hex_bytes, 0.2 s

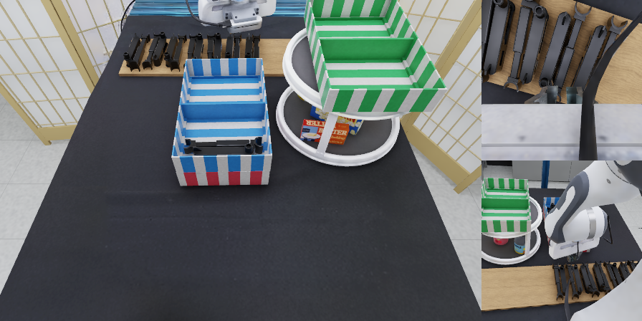R -13 442 774, -5 98 17, 96 0 28, 14. Camera 566, 0 81 59, 100 0 0

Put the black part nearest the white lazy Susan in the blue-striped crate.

9C295D9467957FEABED07
